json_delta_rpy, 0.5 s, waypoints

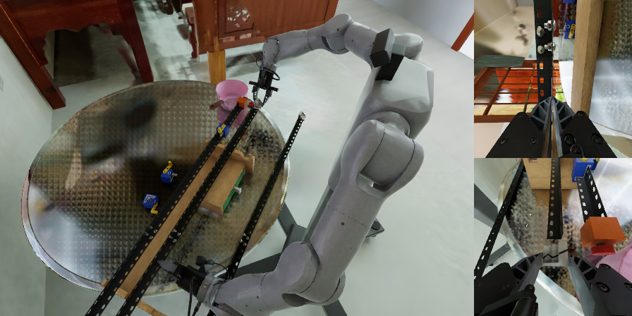R 450 -312 93, 0 57 -82, 100 0 0, 34. L 448 509 86, 100 0 1, 1 -1 -100, 2. Camera 120 640 940, 26 -56 -78, -91 -42 0

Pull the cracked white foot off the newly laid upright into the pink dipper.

{"right": {"position": {"x": 13.2, "y": -13.7, "z": 24.8}, "rotation": {"roll": -0.8, "pitch": 0.2, "yaw": -8.1}, "grip": 0.00}, "left": {"position": {"x": -1.7, "y": 1.2, "z": -3.8}, "rotation": {"roll": 0.3, "pitch": 0.7, "yaw": 0.2}, "grip": 0.00}}
